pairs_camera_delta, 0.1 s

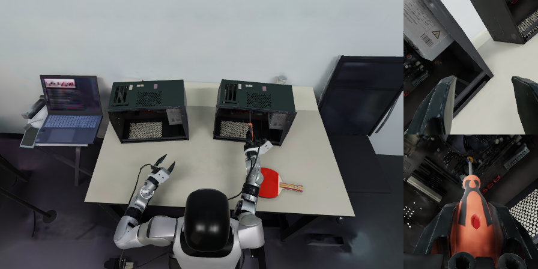R 227 -3 1090, 5 -80 60, 62 50 61, 22. L -144 112 1043, 52 -70 49, 70 68 23, 45. Camera 1047, 1 -57 -82

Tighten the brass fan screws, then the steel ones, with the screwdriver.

R: position x=+3 y=-2 z=-5 rotation rx=+0.5 ry=+1.4 rz=+0.2 grip=-22 | L: position x=+0 y=+0 z=+0 rotation rx=+0.0 ry=+0.1 rz=+0.1 grip=+1
